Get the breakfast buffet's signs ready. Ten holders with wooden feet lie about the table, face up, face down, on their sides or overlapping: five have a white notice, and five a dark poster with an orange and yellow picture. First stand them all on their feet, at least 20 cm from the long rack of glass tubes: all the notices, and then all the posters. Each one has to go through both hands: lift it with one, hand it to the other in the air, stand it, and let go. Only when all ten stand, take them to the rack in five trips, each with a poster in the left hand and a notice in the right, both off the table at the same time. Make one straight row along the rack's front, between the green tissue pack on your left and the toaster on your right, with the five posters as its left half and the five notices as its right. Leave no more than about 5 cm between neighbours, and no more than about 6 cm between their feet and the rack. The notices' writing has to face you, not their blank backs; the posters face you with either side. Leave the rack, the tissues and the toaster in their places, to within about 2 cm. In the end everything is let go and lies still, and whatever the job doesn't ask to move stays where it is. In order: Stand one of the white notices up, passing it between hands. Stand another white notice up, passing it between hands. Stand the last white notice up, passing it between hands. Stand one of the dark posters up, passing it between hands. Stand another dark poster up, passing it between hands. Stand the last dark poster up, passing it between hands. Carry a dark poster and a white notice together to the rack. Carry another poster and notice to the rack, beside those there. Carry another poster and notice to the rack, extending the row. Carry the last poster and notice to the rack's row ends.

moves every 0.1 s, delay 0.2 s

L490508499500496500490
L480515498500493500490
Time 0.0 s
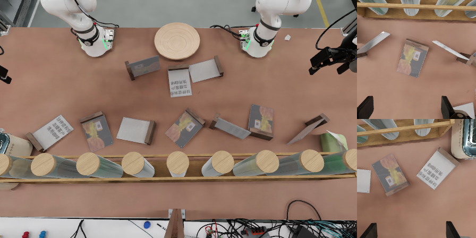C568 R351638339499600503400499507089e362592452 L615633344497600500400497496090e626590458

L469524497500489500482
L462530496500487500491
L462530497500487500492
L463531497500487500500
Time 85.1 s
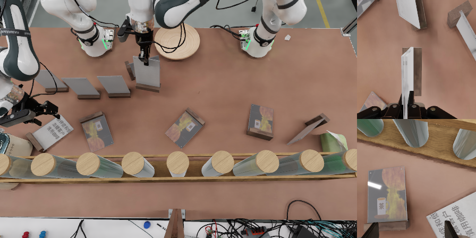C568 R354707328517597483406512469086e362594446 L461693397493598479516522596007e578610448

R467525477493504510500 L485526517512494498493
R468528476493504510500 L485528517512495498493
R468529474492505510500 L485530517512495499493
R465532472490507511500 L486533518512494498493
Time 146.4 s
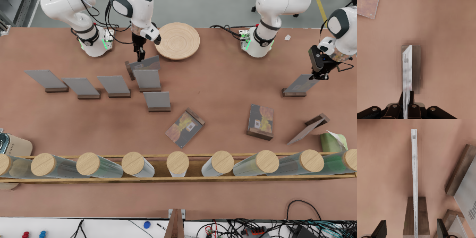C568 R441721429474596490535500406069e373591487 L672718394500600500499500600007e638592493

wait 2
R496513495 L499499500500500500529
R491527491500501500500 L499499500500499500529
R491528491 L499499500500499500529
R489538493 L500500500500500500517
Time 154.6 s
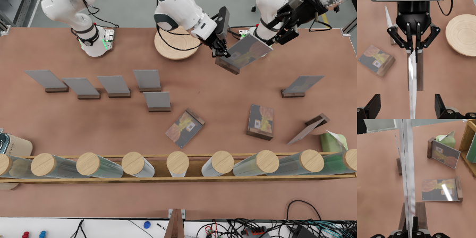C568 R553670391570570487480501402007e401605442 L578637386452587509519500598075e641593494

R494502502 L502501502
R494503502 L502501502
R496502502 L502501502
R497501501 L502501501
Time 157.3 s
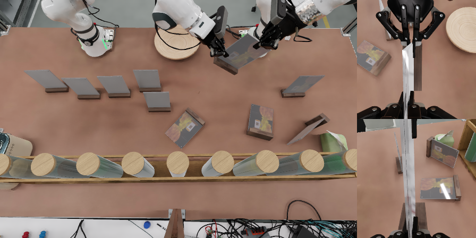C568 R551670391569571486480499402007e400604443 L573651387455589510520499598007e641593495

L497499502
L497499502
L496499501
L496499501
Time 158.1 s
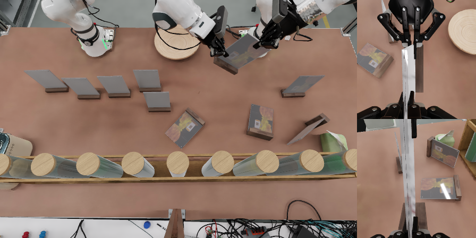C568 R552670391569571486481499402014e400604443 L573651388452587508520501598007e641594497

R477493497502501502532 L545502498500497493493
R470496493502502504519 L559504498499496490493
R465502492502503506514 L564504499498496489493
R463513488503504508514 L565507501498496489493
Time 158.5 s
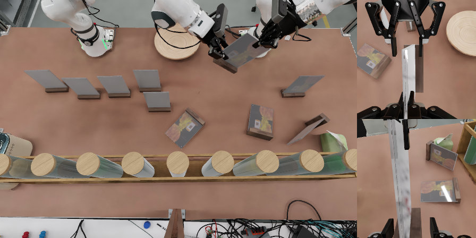C568 R551666390571569486479502402058e399603443 L575651388453588509519500598007e641594498

R464522485504505509513 L565510502498496489493
R465528481505505510513 L566513503498496488493
R466534477506507510500 L565518503499496488493
R467537475507508510500 L564521504499496487493
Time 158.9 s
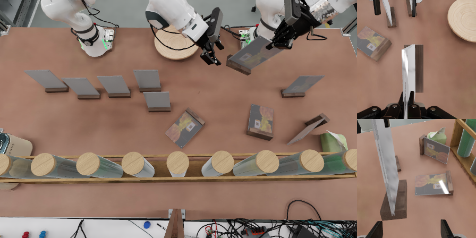C568 R544667384567573485475503403078e396602443 L589653388459591507515500599007e641595501

R470539475507509509500 L562524504499497487493
R474542476508509509500 L559528504499497487493
R477545477508509509500 L557532503498497488493
R479547477508509510500 L554534501497496488493
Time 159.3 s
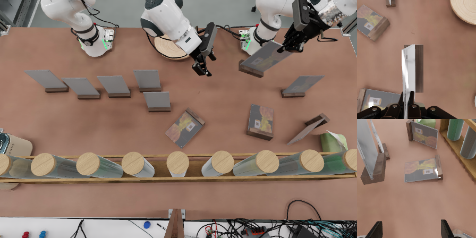C568 R535675376561578485469505405078e395602442 L602660389467594506512498599007e640597504

R481549477507509510500 L550537500497496488493
R484549477506509510500 L547539501497496487493
R486549477506508510500 L545540501497497487493
R489550478506508510500 L541542501497497487493
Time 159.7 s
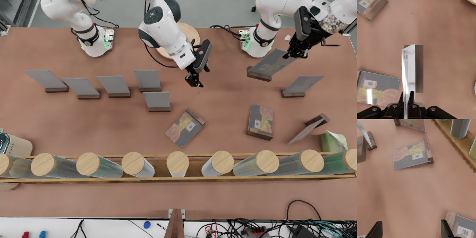C568 R529686369554583486461510409078e396604438 L613670389474596505508497600007e639597506

R489551479506508510500 L538543501497497487493
R490551479505508510500 L535543501497497487493
R491553481505509511500 L532544501497496487493
R492553483505509511500 L529545500498496487493
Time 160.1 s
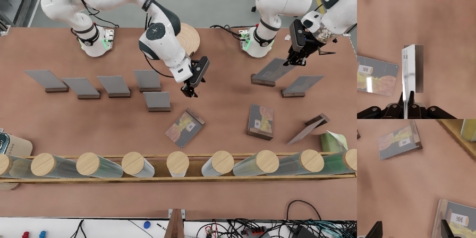C568 R524699363547587488453513412078e399608434 L620684389481598503505498600007e638597506

R492554484505509511500 L527545499498496486493
R493555485505508511500 L524545498499496487493
R493556486505508511500 L523544497499497488493
R494553487505508511500 L521541496500498489493
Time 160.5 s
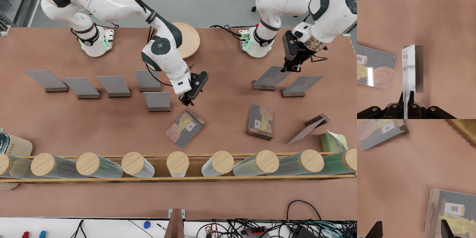C568 R521712359540591490446515417078e403614429 L624697391488599501502500600007e637597506

R495542489503507509500 L520530495500499490493
R496536491502506509500 L518522494500499491493
R496532493502505508500 L517516493500499492493
R496529494502505508500 L517513493499500493493
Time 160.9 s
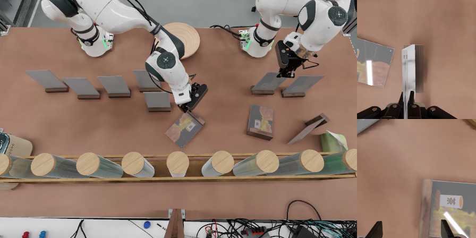C568 R520725356534594493439516422078e407621425 L625710391493600500499500600007e635595502

R496527494501504508500 L517511494499500493493
R495525494500504508500 L517509495499500493493
R495523495500503507500 L516508495500500493493
R495521496500503507500 L515506495500500493493
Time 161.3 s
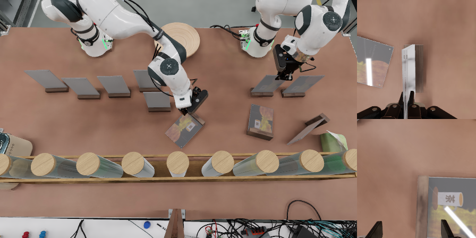C568 R520731355531595495436517425078e410624424 L626714391494600500498500600007e634593498

R495520496500503507500 L515506495500501494493
R494520496500503507500 L515506495499501494493
R495519496500503507500 L515506495499501494493
R495517496499502506500 L515504495499501494493
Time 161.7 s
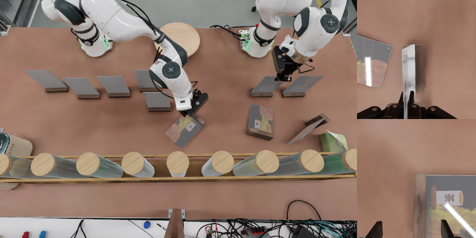C568 R520734355529596496434517427078e411627423 L626716391495600501498499600007e634593497

R495514497499502506500 L515502495500501494493
R495512497498501506500 L515500495500501494493
R495510497498501506500 L515500495500501494493
R495510498498501506500 L515500495500501494493
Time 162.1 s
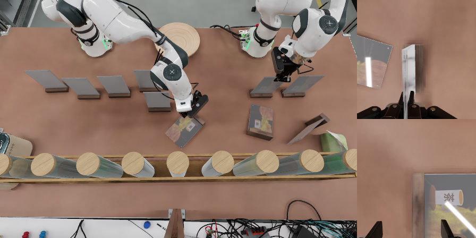C568 R520736354528596497433517427078e412628422 L626717391495600500498500600007e634593496

R494510498498501506500 L515500495500501494493
R496509498499501504500 L513499495499501495493
R498507499 L510499495500501496493
R499503499 L506498495
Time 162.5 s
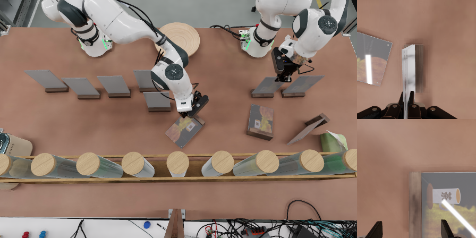C568 R519737354525597496432514428078e413629422 L628718391498600500498500600007e634593495

L503498496
L501499498
R499498500
hold
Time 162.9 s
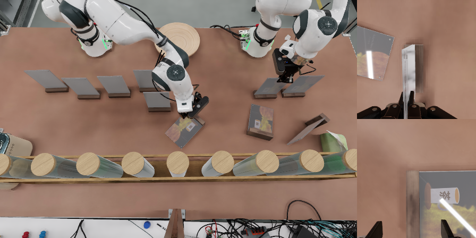C568 R519739354523597495432513428078e413630422 L630718389501600500499500600007e634592494

L499499502
L499499502
L499499502
L499499502
L499499502
L499499502
L499499501
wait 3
R503513500 L499499501499500501529
R508527499 L499499501499500501529
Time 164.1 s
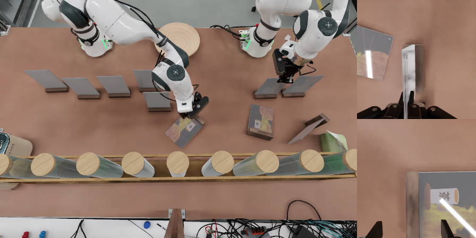C568 R519739353524597495432513428078e413630422 L630718390501600501499500600007e633592494

R512540498 L499499501499500501529
R516549496 L499499501499500500517
R518539494 L499486502500500500505
R517525492497500498500 L499472503
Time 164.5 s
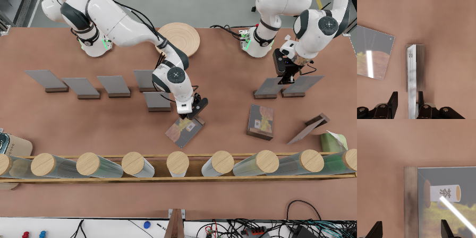C568 R518744355522597497432513428078e414632421 L630717389501600500499500600034e634592495

R515512491497500498500 L499459502
R512502492497500499500 L498462500
R510499492497500499460 L498474500
R509500493497500499460 L497489501
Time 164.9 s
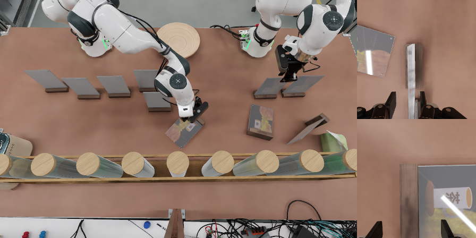C568 R520752355522597497432514428078e417638420 L630710390501600501499500600036e634594499

R507503495498500500460 L497500501
R505505497498500500460 L497504501
R503505498499500500460 L497505500
R502503499500500499463 L497505500
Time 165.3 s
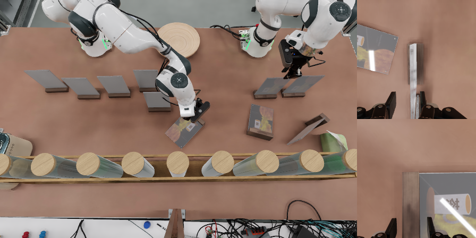C568 R522751353523597495432513428040e417639420 L630704390500600499499501600036e635596504

R500501499500500499476 L497505500
R499501499500500499476 L498504500
R499501500500500499476 L498503499
L499502498
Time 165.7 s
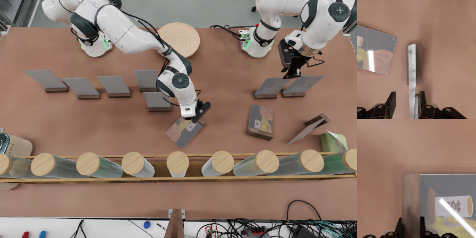C568 R522752353523597495432512428024e418640420 L630705390501600499499501600036e635595503

L499501498
R498501501 L500500497
R498501501 L500499497
R498485503500498501490 L498486497503497503523
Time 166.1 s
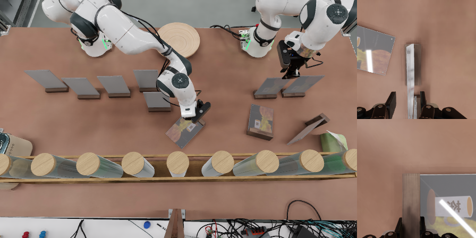C568 R523752352523597494432512428024e418640420 L630706390501600501499499600036e635595502

R498469504498497501490 L497475499507494505523
R499454507495492502490 L496464500511492506536
R500440510491487503490 L497458499513492507523
R500430518488481504490 L495457499514491507515
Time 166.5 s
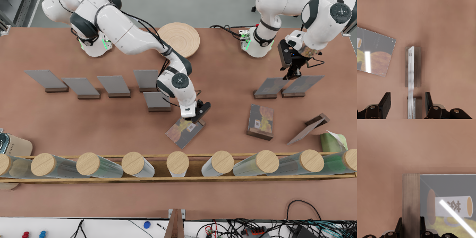C568 R523751352524597493432512427024e418640420 L629703390498600503496497600055e635595502

R499428525486478505490 L494459499514491508500
R498429531484476506490 L490460499515491508500
R497432534483476507490 L487461499515491508500
R497435536483476507490 L484460500515491507500
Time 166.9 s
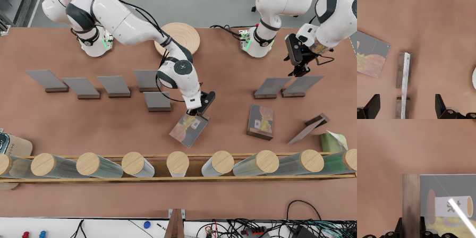C568 R526737354524596486444502417024e417632424 L626690391491599514488485598076e634593498

R497437536482476506490 L481460500515491507500
R498440538482476506490 L477460500515491507500
R498442539482476506490 L474461500514492507500
R499445542482476506490 L471463500514492507500
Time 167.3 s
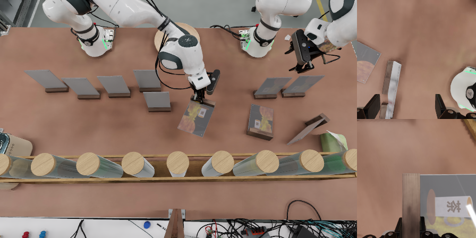C568 R530721363524594476465485408024e415621432 L621679391482595526480471594076e634591491

R500447543481476506490 L469464500513492506500
R501452543482477505490 L468467500512493506500
R500456542483478505490 L468470500511493505500
R497463533486483504490 L475477501509495504500
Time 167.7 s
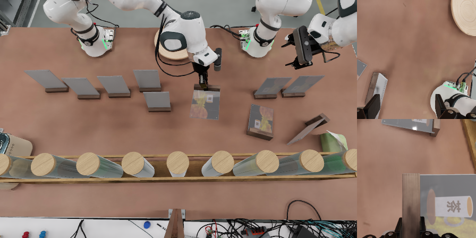C568 R534709376527590466487469406024e412613440 L611669391473590535475458587076e633590485

R497465531486484504490 L474479501509495503500
R499466532485483504490 L472480502509495503500
R499469527486485504490 L476482502508496503500
R501469532486484504490 L473483502508496503500
